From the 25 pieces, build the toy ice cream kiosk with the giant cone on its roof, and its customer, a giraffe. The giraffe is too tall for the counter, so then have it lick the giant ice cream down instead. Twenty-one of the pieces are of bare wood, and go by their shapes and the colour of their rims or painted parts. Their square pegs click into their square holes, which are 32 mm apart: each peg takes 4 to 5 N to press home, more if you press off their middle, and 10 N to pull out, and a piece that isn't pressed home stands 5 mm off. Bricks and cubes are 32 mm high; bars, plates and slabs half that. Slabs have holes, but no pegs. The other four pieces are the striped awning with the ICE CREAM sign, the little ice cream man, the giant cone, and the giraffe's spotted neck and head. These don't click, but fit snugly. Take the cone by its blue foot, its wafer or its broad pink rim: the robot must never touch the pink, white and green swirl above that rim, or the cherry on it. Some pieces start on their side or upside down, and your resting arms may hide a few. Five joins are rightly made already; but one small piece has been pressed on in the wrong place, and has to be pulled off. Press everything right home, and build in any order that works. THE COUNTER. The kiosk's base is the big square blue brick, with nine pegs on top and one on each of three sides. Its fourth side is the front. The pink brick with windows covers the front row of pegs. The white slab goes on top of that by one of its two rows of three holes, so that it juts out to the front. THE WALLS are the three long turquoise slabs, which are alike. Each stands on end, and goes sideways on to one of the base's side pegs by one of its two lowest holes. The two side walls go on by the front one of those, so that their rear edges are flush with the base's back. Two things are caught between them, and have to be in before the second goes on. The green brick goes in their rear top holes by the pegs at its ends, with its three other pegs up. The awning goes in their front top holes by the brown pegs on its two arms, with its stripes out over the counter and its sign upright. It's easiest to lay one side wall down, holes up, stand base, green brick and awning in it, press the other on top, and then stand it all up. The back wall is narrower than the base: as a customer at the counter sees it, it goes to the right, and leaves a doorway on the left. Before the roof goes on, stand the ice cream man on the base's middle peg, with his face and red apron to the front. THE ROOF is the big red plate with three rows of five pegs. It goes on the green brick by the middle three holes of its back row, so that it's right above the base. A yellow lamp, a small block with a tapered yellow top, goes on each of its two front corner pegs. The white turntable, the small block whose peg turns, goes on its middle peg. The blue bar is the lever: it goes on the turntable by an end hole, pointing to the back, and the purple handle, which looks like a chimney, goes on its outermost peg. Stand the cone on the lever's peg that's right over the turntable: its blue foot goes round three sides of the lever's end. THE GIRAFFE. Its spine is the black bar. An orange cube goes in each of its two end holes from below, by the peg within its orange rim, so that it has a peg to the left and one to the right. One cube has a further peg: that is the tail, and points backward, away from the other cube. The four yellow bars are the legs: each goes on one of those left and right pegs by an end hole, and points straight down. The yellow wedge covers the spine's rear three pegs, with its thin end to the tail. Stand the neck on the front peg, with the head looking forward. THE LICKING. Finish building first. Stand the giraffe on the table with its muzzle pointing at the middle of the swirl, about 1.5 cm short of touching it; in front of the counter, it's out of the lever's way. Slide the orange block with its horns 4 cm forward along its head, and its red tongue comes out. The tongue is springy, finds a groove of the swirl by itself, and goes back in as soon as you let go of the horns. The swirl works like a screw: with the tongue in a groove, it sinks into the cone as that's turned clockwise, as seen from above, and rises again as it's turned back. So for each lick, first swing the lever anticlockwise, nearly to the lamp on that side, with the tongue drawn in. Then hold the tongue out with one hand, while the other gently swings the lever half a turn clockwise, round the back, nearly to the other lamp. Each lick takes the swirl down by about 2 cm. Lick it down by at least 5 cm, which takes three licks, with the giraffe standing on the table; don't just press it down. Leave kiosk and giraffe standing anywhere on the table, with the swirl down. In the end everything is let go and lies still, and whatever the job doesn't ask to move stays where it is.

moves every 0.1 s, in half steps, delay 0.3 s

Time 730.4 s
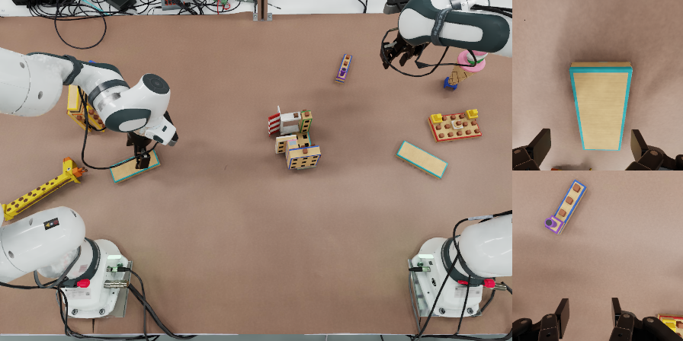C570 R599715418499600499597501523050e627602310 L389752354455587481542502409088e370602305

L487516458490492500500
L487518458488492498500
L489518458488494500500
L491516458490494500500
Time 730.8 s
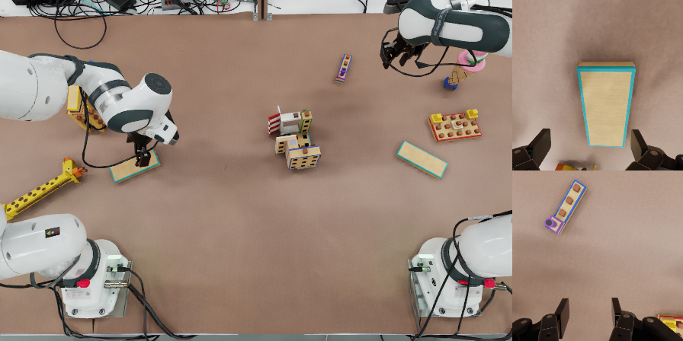C570 R599715418499600499597501523050e627602310 L389750355454587483541504409088e374601302

L491516458490494500500
L491516458490494500500
L491516460490494500500
L491516460490494500500
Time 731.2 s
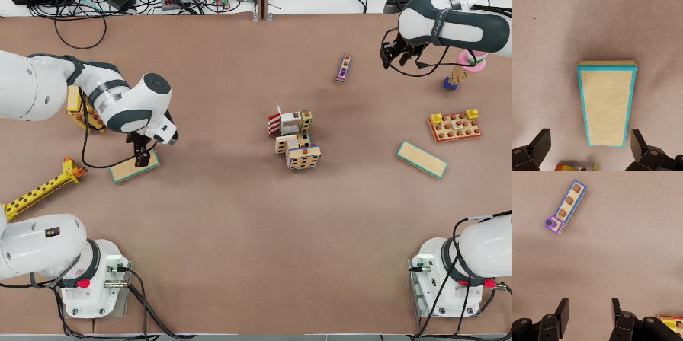C570 R599715418499600499597501523050e627602310 L389750355454587483541504409088e374601302

L491516460490494500500
L491516460490494500500
L491516460490494500500
L493514464490494500500
L494510476494496500500
L498506488
L500504494
L500504496
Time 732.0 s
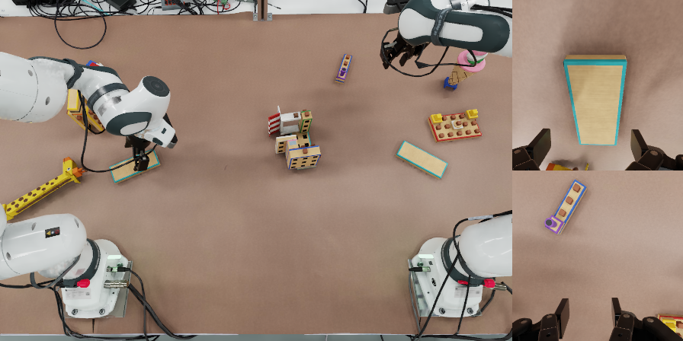C570 R599715418499600499597501523050e627602310 L388751351454586479543501410088e374601302

L500504496
L500504496
L502504498
L502502498
hold
L498516496
L492528496
L488538494
L486542494
L490544496
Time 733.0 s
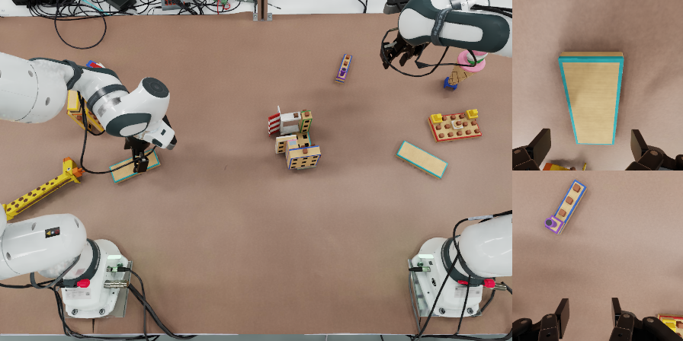C570 R599715418499600499597501523050e627602310 L387752350454586478543501410088e374601303

L494542498
L496540498
L496538500
L496536500
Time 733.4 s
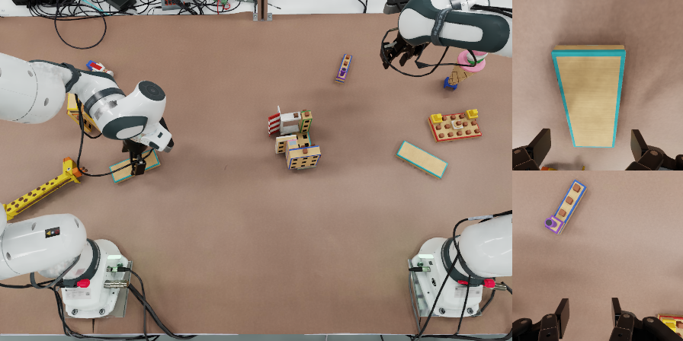C570 R599715418499600499597501523050e627602310 L384755349455586478543499410088e373602304

L496534500
L500530500
L502528502
L504524502
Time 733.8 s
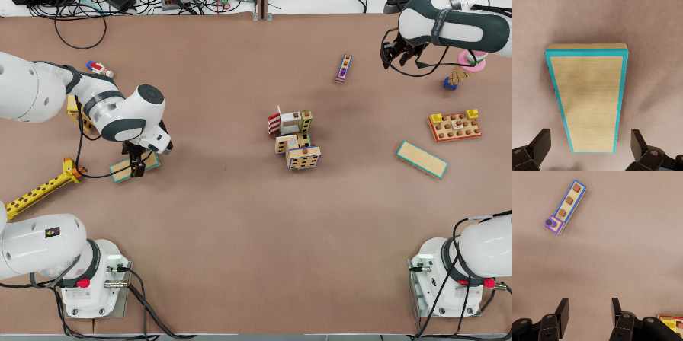C570 R599715418499600499597501523050e627602310 L383758348455586478543499410088e372603306

L504522504
L504520504
L504518504
L504518504
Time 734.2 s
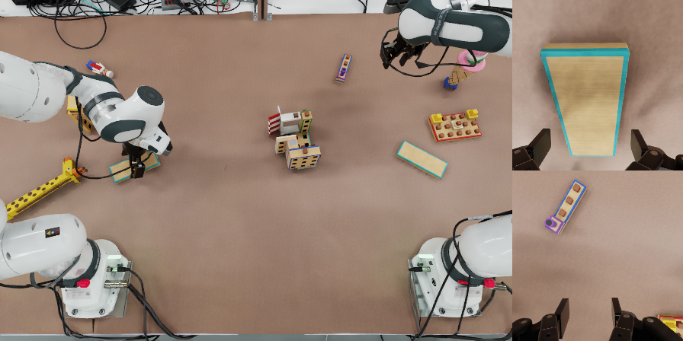C570 R599715418499600499597501523050e627602310 L383759348455586477543499410088e372603308

L504518504
L504518504
L504518504
L504518502
L506514502500498500490
L504508504500498500490
L502502508500498500491
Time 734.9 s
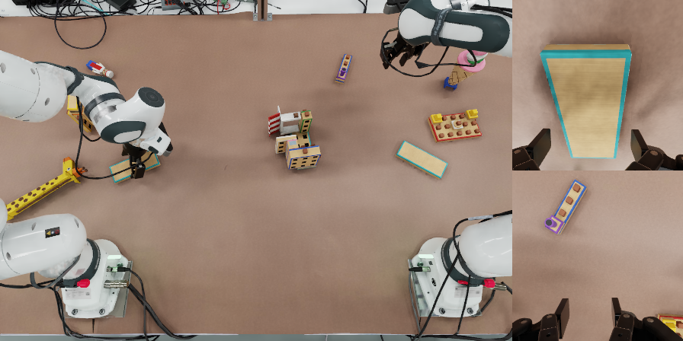C570 R599715418499600499597501523050e627602310 L383760348454586478543500410088e371604309

L502500512
L502498512
L502498510
L502500510
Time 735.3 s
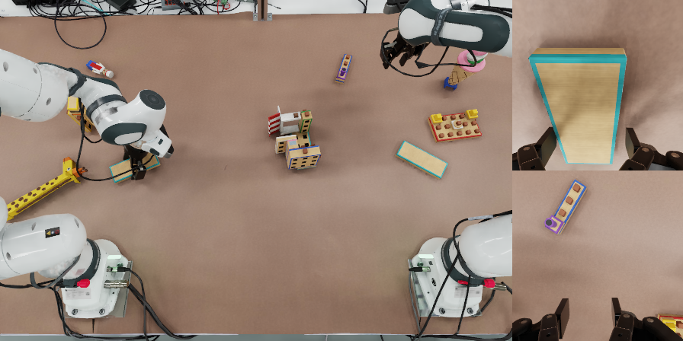C570 R599715418499600499597501523050e627602310 L383761347455586478544500410078e371605310

L502500510
L502500510
L502500510
L502498510500500500460
L502498508500500500460
L500498504500500500460
L498498502500500500460
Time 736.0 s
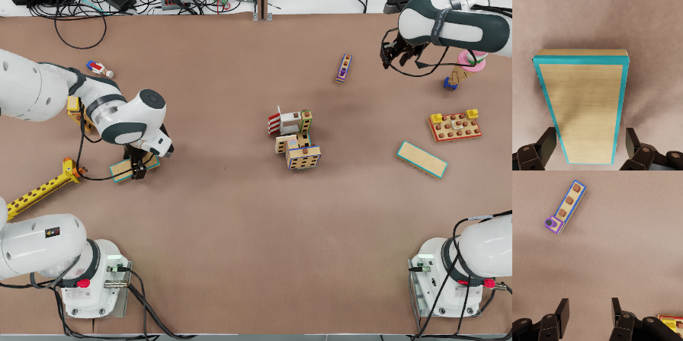C570 R599715418499600499597501523050e627602310 L383761348455586478544500410078e371605310

L500496500500500500460
L500496500500500500460
L500496500
L500496500
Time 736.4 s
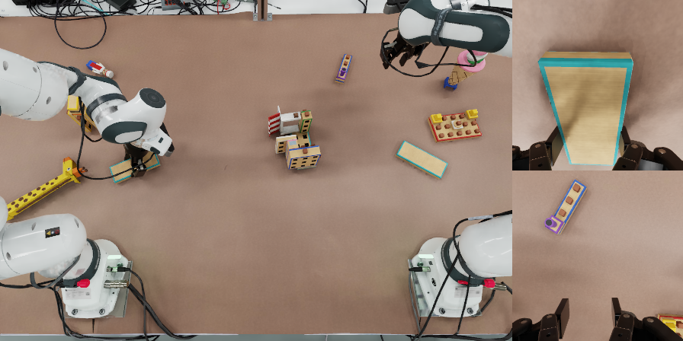C570 R599715418499600499597501523050e627602310 L384761348455586478544500410064e371605310

L500496500
L500496500
L500496500
L500496500
L500496500
L500496500
L500496500
L500496500
L500496500
L498496500
L498496500
L498496498
L498496498
L498496498
L498496498
L498496498
L498496498
L498496498
L498496498
L500484502
L502472506
L518456520500504500490
L531444535500510502490
L553444543500520500490
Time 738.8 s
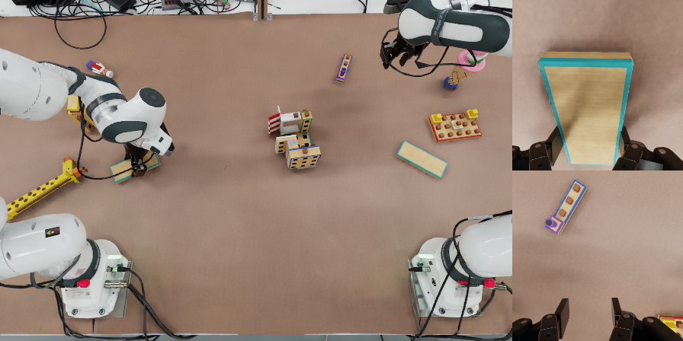C570 R599715418499600499597501523050e627602310 L384761348456587478545500411064e371604309

L569450545500526498490
L577458539498530498490
L583464533498530498490
L588466529498530498490
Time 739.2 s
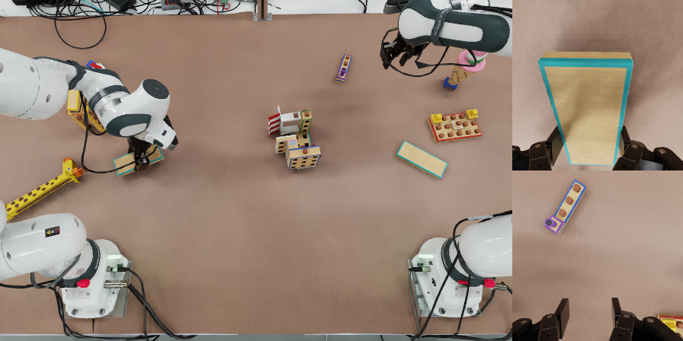C570 R599715418499600499597501523050e627602310 L391754354456588481539500408064e373603306

L590468527496530498490
L592470523496530498490
L594472522496532498490
L596476518494532498490
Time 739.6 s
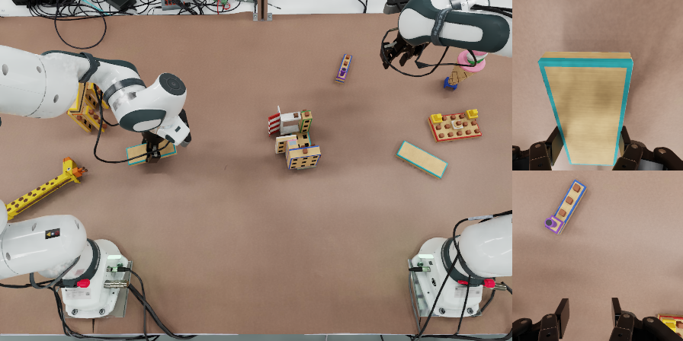C570 R599715418499600499597501523050e627602310 L403748358455589489524500403064e376602305

L598478514494532498490
L598480512494534498490
L596484510494534498490
L596486504494536498490
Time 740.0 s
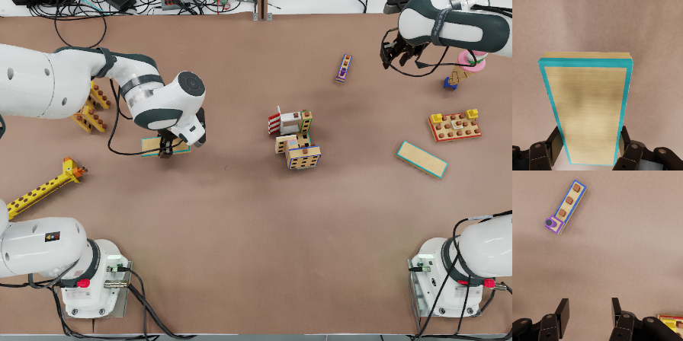C570 R599715418499600499597501523050e627602310 L417742361455589497507501400064e379602304

L596484500494538498490
L582488499496534498490
L584488503496536500490
L586486507498538500490
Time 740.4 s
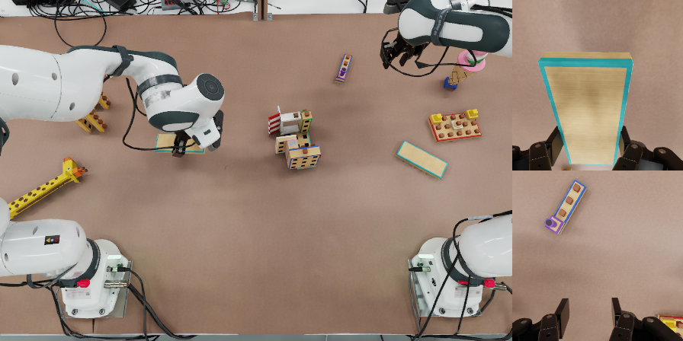C570 R599715418499600499597501523050e627602310 L431737360457590504490500401064e382602303

L580488509498536500490
L586490513498536500490
L592490517498538502490
L590494521498536502490
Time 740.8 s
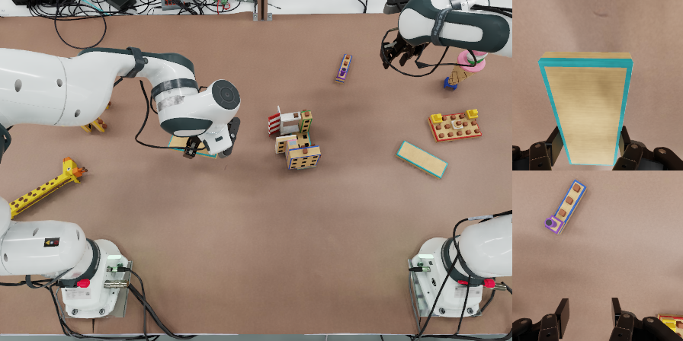C570 R599715418499600499597501523050e627602310 L442733359460591512472500404064e384602302

L598496524498534502490
L600498526496534502490
L602500528496534502490
L604502530496536502490
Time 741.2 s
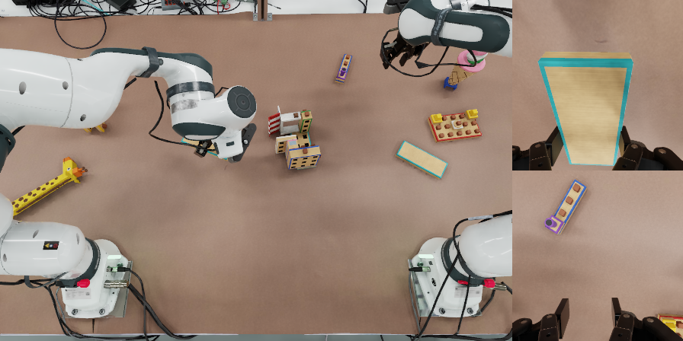C570 R599715418499600499597501523050e627602310 L454729359462591520455501411064e387603304

L606504532498536502490
L604506532498534502490
L606506532498534502490
L605508534500534504490
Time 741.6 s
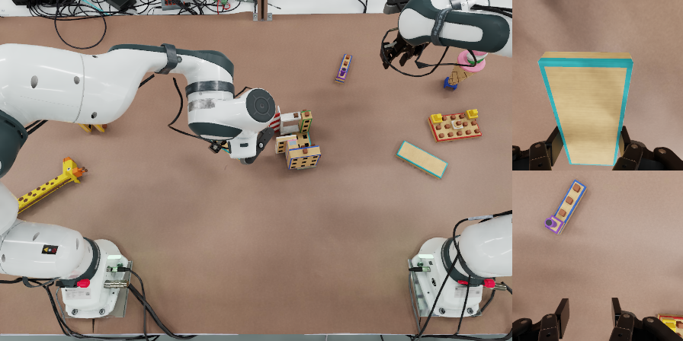C570 R599715418499600499597501523050e627602310 L468725361467591526440501420064e391607308

L603510534500534504490
L605514536500534504490
L605516536500534506490
L603518538502534506490
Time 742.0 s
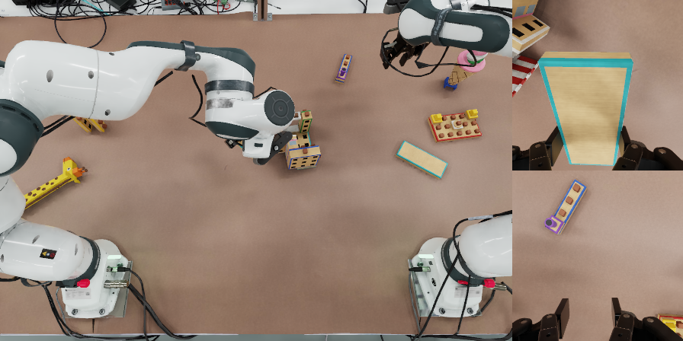C570 R599715418499600499597501523050e627602310 L483722363473590533426502432064e395611312

L603520538502534506490
L605522538502534506490
L603522538504534506490
L605524538504532506490
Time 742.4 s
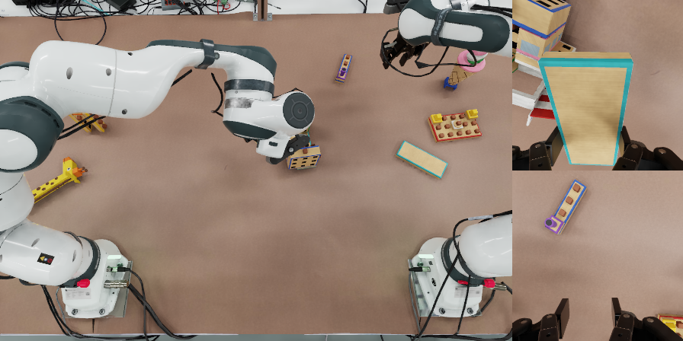C570 R599715418499600499597501523050e627602310 L497719366479590538415502447064e401616316

L605526536504532508490
L605526536504532508490
L599532536506532508490
L589538535506530508490
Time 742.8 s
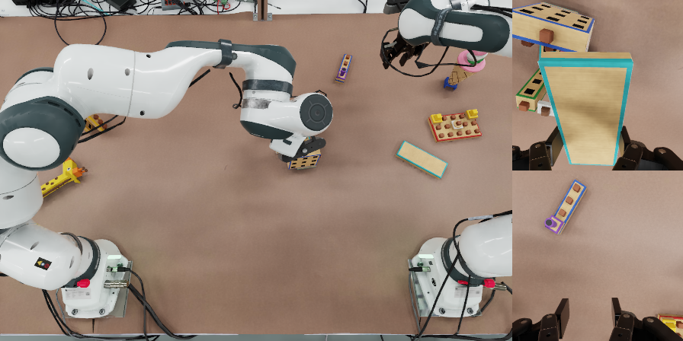C570 R599715418499600499597501523050e627602310 L511717368486589543407503463064e408621318

L568542531506524508490
L554552529504516506490
L544558527504510506490
L538560525504508504490
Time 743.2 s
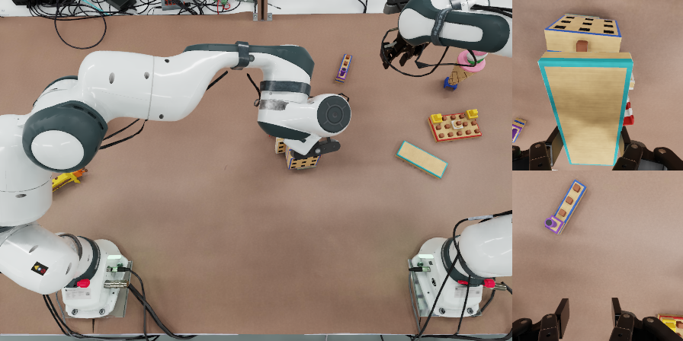C570 R599715418499600499597501523050e627602310 L524716370491588546402502479064e414627319

L532562523504506504490
L526562520504504504490
L522560518
L520556518
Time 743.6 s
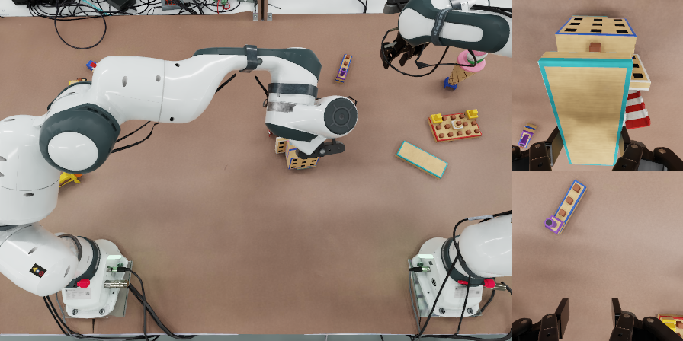C570 R599715418499600499597501523050e627602310 L528719372492588547402501482064e417631319

L518554518
L516554518
L516552518
L516552516
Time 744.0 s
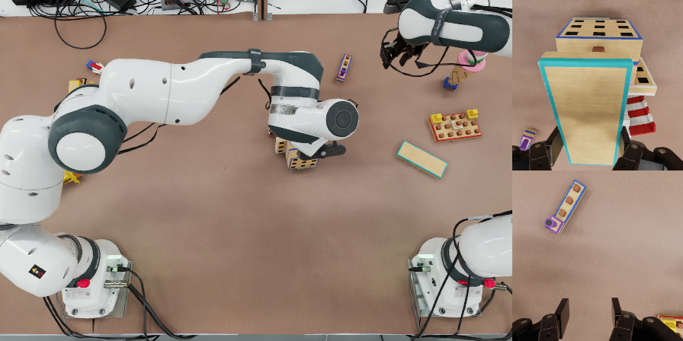C570 R599715418499600499597501523050e627602310 L528722372492588547402500483064e418633320

L516548516
L516544516
L516542516
L516540516
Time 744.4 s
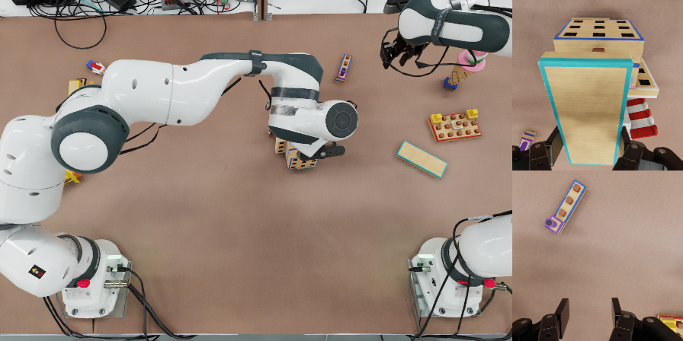C570 R599715418499600499597501523050e627602310 L528723372492588547401500483064e419634320

L514538510
L512528506
L506514502
L502500504
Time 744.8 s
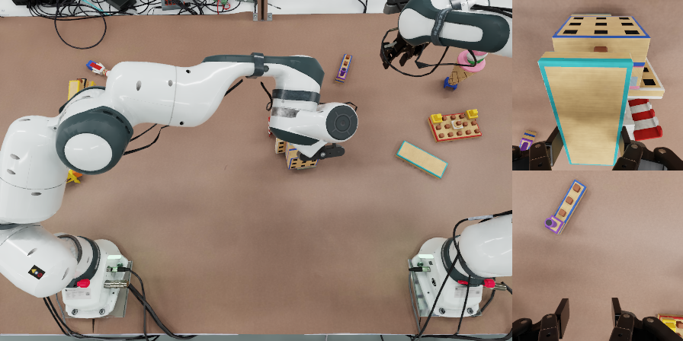C570 R599715418499600499597501523050e627602310 L530727374492587548401499484064e420636320

L500494504
L500494504
L498496502
L498496500
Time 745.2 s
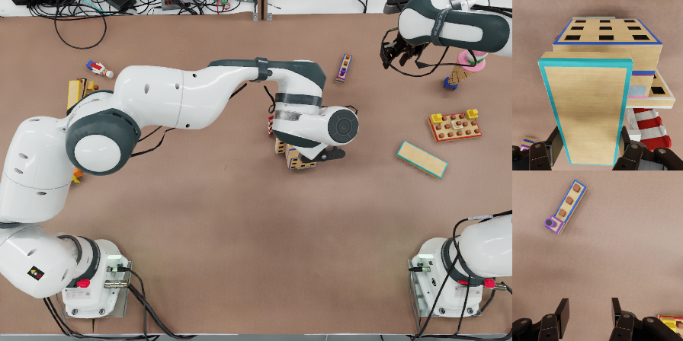C570 R599715418499600499597501523050e627602310 L531729374492587548401499484064e422638321

hold
L498502500
L500506502
L500506502
L500506502
L500506500
L500504500
L500504500
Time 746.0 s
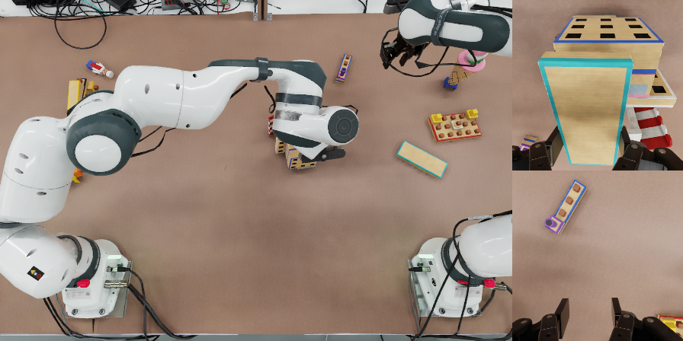C570 R599715418499600499597501523050e627602310 L531729374492587548401499484064e422638321

hold
hold
L500502500
L500502500
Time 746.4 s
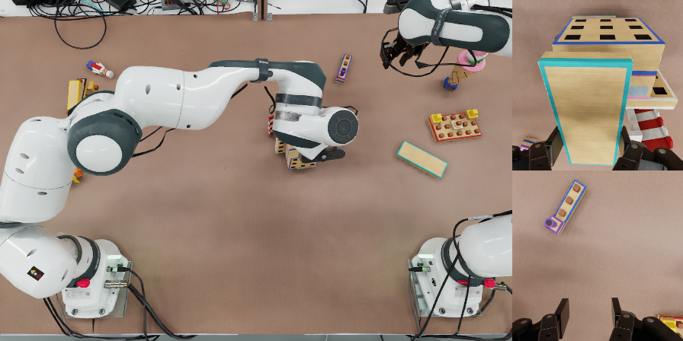C570 R599715418499600499597501523050e627602310 L531730374492587548401499484064e422639321

L500502500
L500504500
hold
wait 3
L498502500
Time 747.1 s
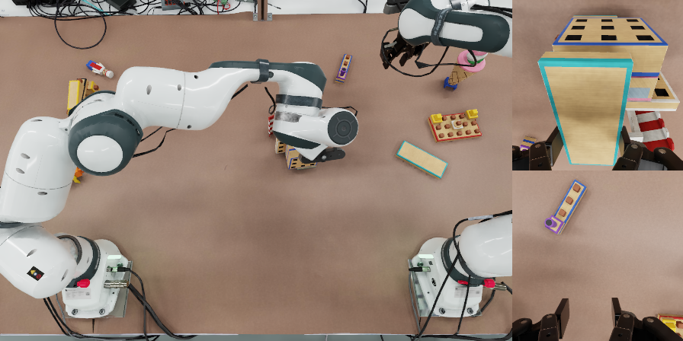C570 R599715418499600499597501523050e627602310 L531731374492587549401500484064e422639321

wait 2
L498504500
L498504500
L498504500
L498504498
L498506498
L498506498
L498508498
L498510498
L498512498
L498514498
L498516496
L498518496
L498520496
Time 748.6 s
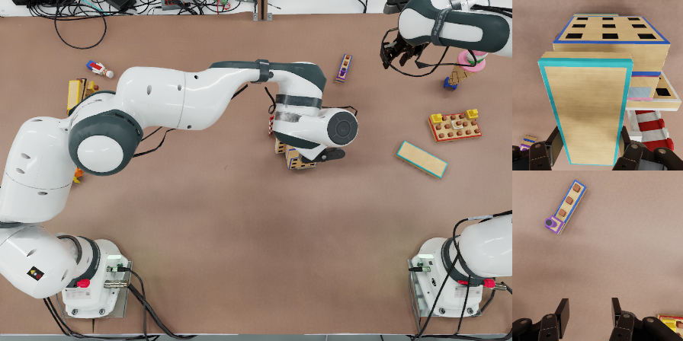C570 R599715418499600499597501523050e627602310 L531731375492586550401500484064e422639321

L496522496
L496522496
L496522494
L496522494
L496522494
L496522494
L496522494
L496522494
L496522494
L494514492
L492506492
L492502492
L494496492
L492492492
L492488492
L492486492
L492484492
L492484492
L492484492
L492486492
L492486492
L492488492
L492490492
L490490494
L490492494
L490492494
L492494494
L492494494
L492496494
L492496494
L492498492
L492498492
L492498494
L492500492
L492500492
L492500494
L492500494
L492500494
L492502492
L492502492
L492502494
L490502494
L490504494
L490504494
L490504494
L490504494
L490506494
L492506494
L492506494
L492508494
L492510494
L492512494
L492514494
L492516494
L492518494
L492520494
L492522494
L492522494
L492522494
L492522494
L492522494
L492522494
L492522494
L492522494
L492522494
L490514494
L490506494
L490502494
L490496492
L490492492
L490488492
L490486492
L490484494
L490484494
L490486494
L490486494
L490488494
L490488494
L490488494
L490490494
L492492496
L494492498
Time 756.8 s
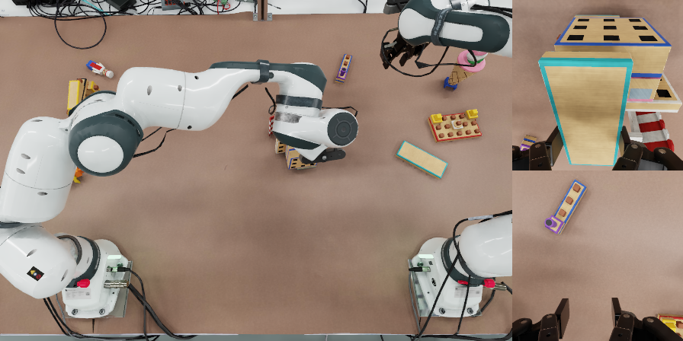C570 R599715418499600499597501523050e627602310 L531731374492587549401500483064e422639321

L496494500
L498494500
L498496500
L498496500
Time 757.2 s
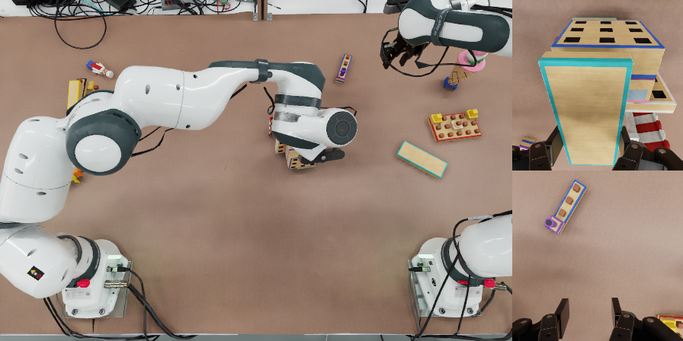C570 R599715418499600499597501523050e627602310 L530731373492587548401500483064e422638321

L498498500
hold
hold
L498500500
hold
hold
L498500500
L498502502
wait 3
L498502502
L498504502
L498504502
L498504502
L500504502
L500506502
L500506502
L500508502
L500510502
L500512502
L500514502
L500516502
L500518502
L500520502
L500522502
L500524502
L500524502
L500524502
L500524502
L500524502
L500524502
L500524502
L500522502
L500522502
L500512502
L500500500
L500496500
L500492500
L500488500
L500484500
L504484504
L506482508
L506484508
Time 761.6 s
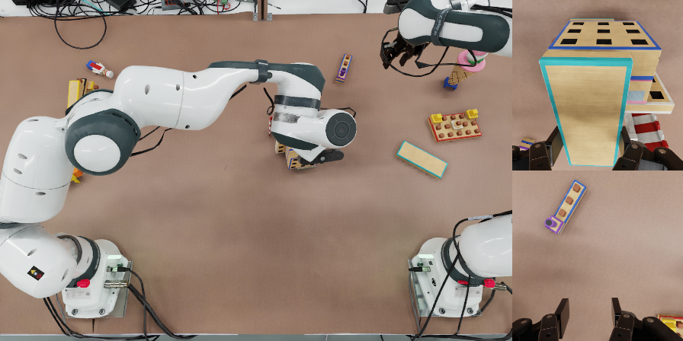C570 R599715418499600499597501523050e627602310 L530731373492587548401499484064e421638321

L506484508
L506486506
L508486506
L508486504
L508488504
L508490504
L508490504
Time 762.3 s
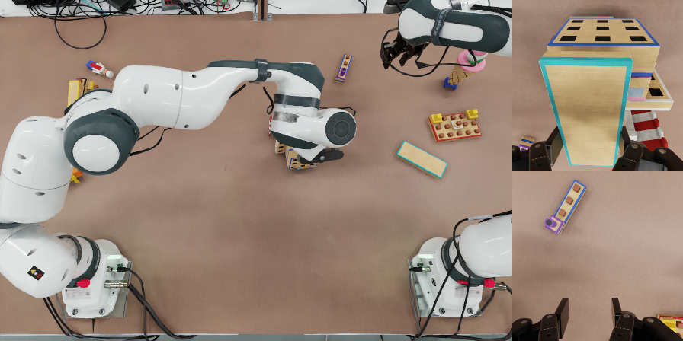C570 R599715418499600499597501523050e627602310 L530730374492587549401500484064e421637321

L506490504
L508492504
L508492504500500498490
L506494502
L506496502
L506498502
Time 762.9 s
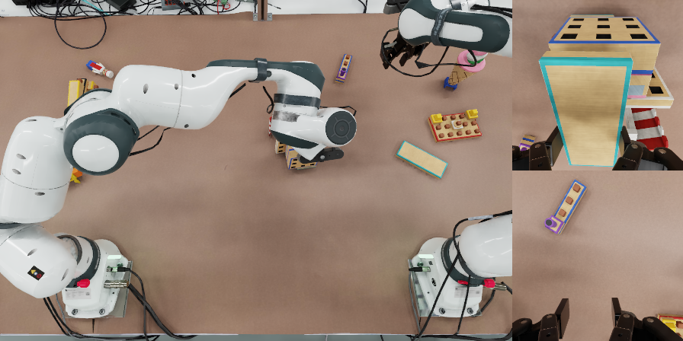C570 R599715418499600499597501523050e627602310 L530729374492587549401500484064e421637321

L506498502
L506498502
L506500502
L506500502
L506502502
L506502502
L506504502
L506504502
L506504502
L506506502
L506506502
L506506502
L506506502
L506508502
L506508502
L506508502
L504508502
L504510502
L504510502
L504510502
L504510502
L504510500
L504510500
L504510500
L504508500
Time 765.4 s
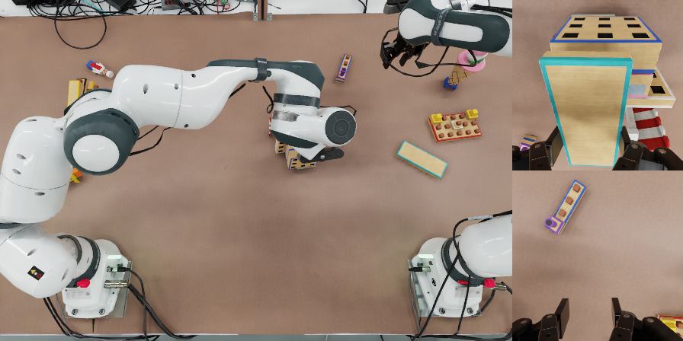C570 R599715418499600499597501523050e627602310 L530730374492587549401500484064e421637321

L504508500
L504508500
L504510500
L504510500
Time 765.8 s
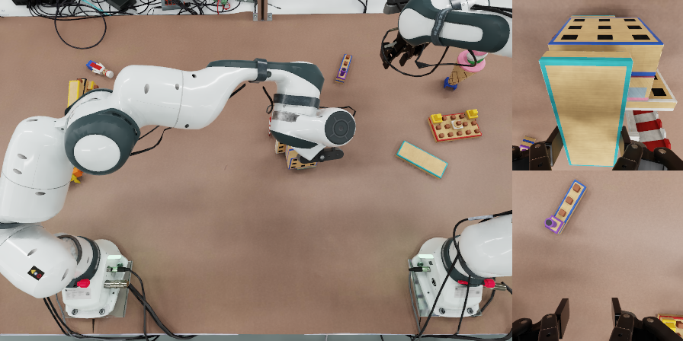C570 R599715418499600499597501523050e627602310 L530731374492587548401500484064e421638321

L504512500
L504514502
L504516500
L504518500
L504518500
L504518500
L504518500
L504518500
L504518500
L504518500
L504518500
L502518500
L502516500
L502508502
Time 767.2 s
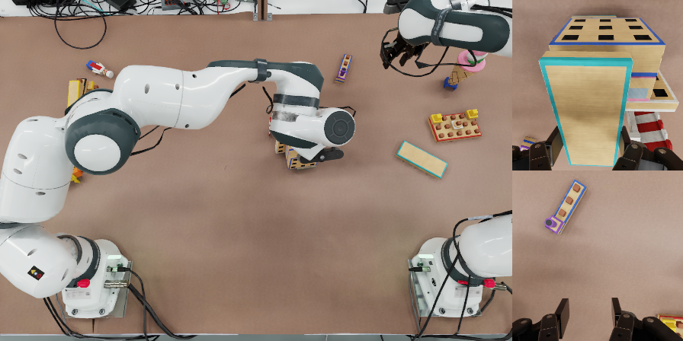C570 R599715418499600499597501523050e627602310 L530731374493587548401501485064e421638321

L502506502
L502506502
L502512502
L502516502
L502522502
L502528502
L502534502
L502538502
L502544502
L502546502
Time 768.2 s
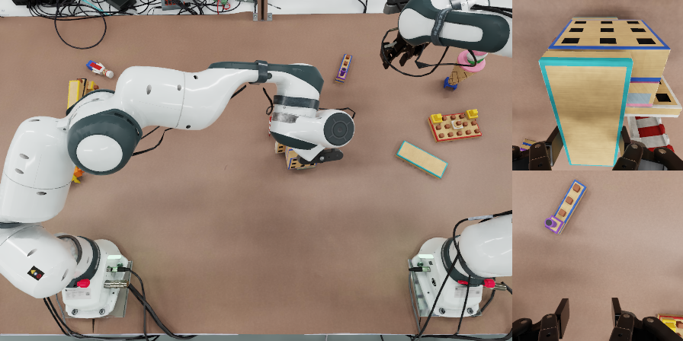C570 R599715418499600499597501523050e627602310 L530733374493587548401500485064e422639321

L500548502
L500554500
L500554500
L500554500
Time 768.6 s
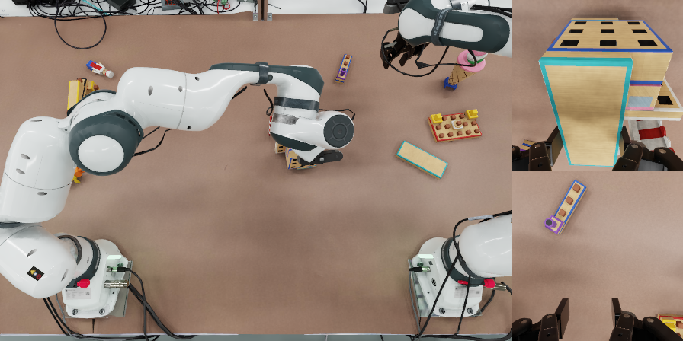C570 R599715418499600499597501523050e627602310 L531734374493587549401500485064e422639321

L500554500
L500554500
L500554500
L500554500
L500554500
L500554500
L500538500
L500524500
L502508500
L502494500
L502494500500500500519
L502494502500500500519
L502494502500500500519
L502494502500500500513
L502492502
L502492502
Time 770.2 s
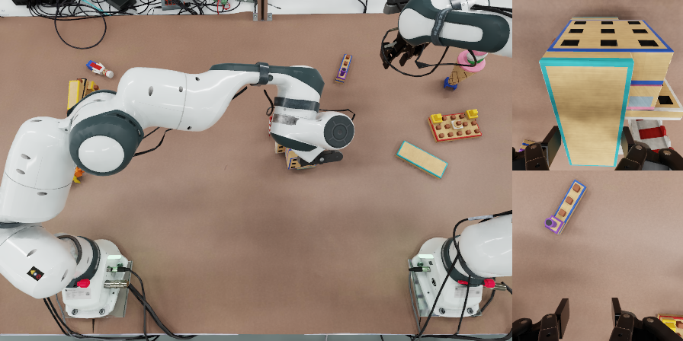C570 R599715418499600499597501523050e627602310 L531734374493587549401500485082e422639321

L502492502
L502492502
L500492500
L500494500
L500496498
L500492496
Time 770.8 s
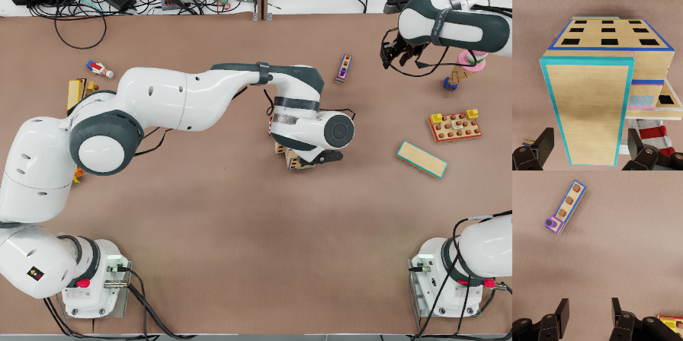C570 R599715418499600499597501523050e627602310 L531733374493587549401501484082e422639321

L500490492
L500482488
L500476484
L498460478
L496448472
R498488500500500500538 L472440482500494502500
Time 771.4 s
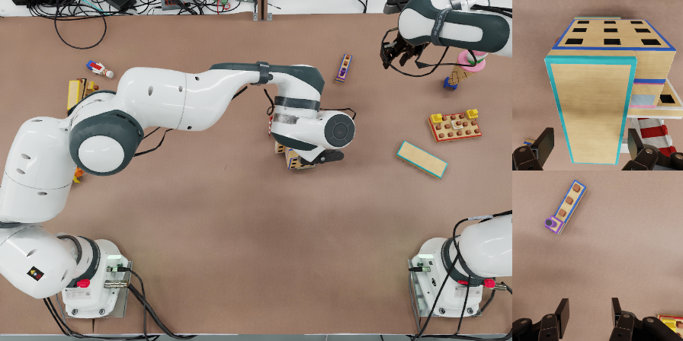C570 R599715418499600499597501523050e627602310 L532733374494587549401502485082e422639321

R498474500500500500538 L450440489498488502500
R486464494498500500537 L418452505494478500500
R474456486494500498524 L394466514492470498500
R468456481492500498510 L388480514492468498500
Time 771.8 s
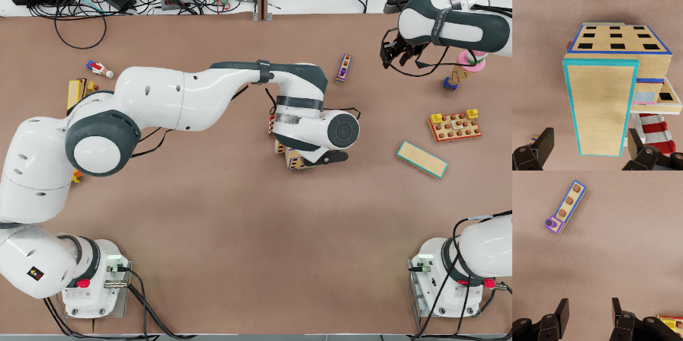C570 R599714418499600500597501523064e627602310 L533727372495587549401503484082e421636320

R446472469486500498500 L382486514492466498500
R433488461478502496500 L384488510492464496500
R423502457474502496500 L386488506492464494500
R413514461472502496500 L386486506492464494500
